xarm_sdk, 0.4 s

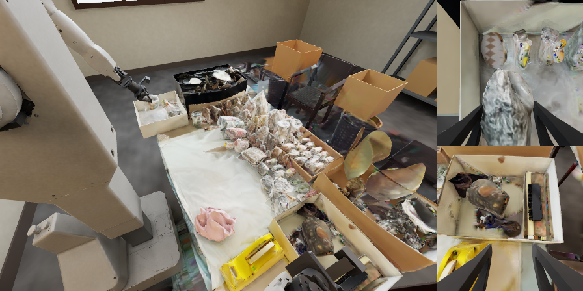R 554 -554 192, 66 4 -75, 7 -100 0, 49. L 286 575 127, 59 -1 -81, -1 -100 0, 59. Camera 298 -517 721, 28 64 -72, 92 -40 0
right.set_servo_cartesian([553.9, -554.4, 192.0, 180.0, -41.5, 3.9])
right.set_gripper_position(459)
left.set_servo_cartesian([285.9, 575.5, 127.0, 179.8, -35.9, -0.3])
left.set_gripper_position(559)

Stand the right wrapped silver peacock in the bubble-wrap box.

right.set_servo_cartesian([554.1, -554.5, 192.0, 179.9, -41.5, 3.9])
right.set_gripper_position(465)
left.set_servo_cartesian([283.1, 571.8, 101.9, 179.4, -35.6, -0.4])
left.set_gripper_position(462)
